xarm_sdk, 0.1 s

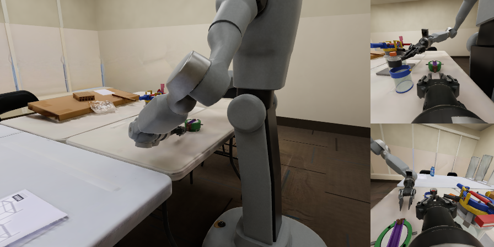R 408 81 104, 20 95 -26, 98 -17 13, 10. L 284 96 34, 7 -96 -26, -100 -7 0, 31. Camera -246 975 371, 49 -82 -29, -86 -51 0
right.set_servo_cartesian([407.8, 81.4, 104.4, 153.5, -73.4, 105.5])
right.set_gripper_position(83)
left.set_servo_cartesian([284.0, 95.6, 33.8, -179.0, -75.0, -87.0])
left.set_gripper_position(260)

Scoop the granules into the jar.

right.set_servo_cartesian([407.1, 81.7, 105.6, 131.4, -67.6, 126.4])
right.set_gripper_position(0)
left.set_servo_cartesian([284.1, 95.7, 33.8, -179.2, -75.0, -86.9])
left.set_gripper_position(267)
